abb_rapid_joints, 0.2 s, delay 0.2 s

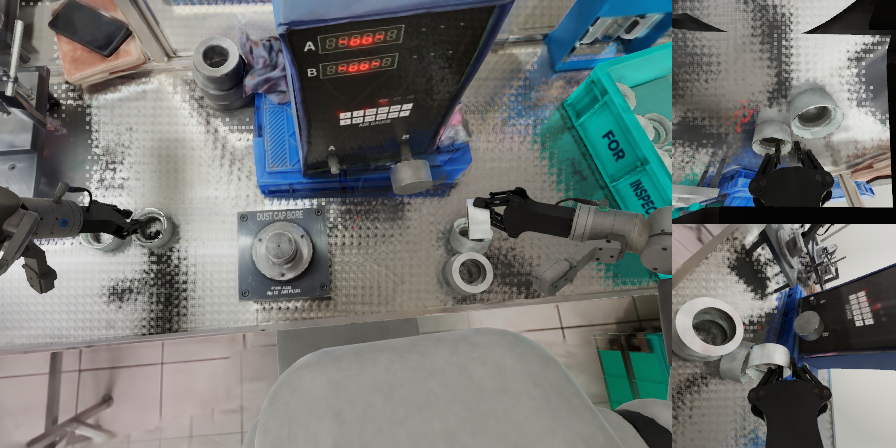R joints -32 41 28 -117 -7 -45 57, 315 -223 106, 43 79 -43, 52 17 84, 12. L joints -83 89 98 -101 133 -45 42, 385 392 40, 25 -24 -94, 68 74 -1, 24. Camera 131 43 756, 27 -3 -96, -12 -99 0
T_ROB_R: MoveAbsJ [-31.8,41.4,27.6,-116.8,-6.9,-45.0,56.7], vmax, fine, tool0;
T_ROB_R: g_MoveTo 12.2;
T_ROB_L: MoveAbsJ [-83.5,89.2,97.8,-100.9,132.9,-45.3,42.3], vmax, fine, tool0;
T_ROB_L: g_MoveTo 23.7;

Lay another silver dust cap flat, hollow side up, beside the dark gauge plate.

T_ROB_R: MoveAbsJ [-0.5,61.7,-1.8,-119.8,7.4,-34.4,63.9], vmax, fine, tool0;
T_ROB_R: g_MoveTo 0.0;
T_ROB_L: MoveAbsJ [-88.7,93.8,91.8,-104.7,139.8,-52.3,54.0], vmax, fine, tool0;
T_ROB_L: g_MoveTo 28.4;
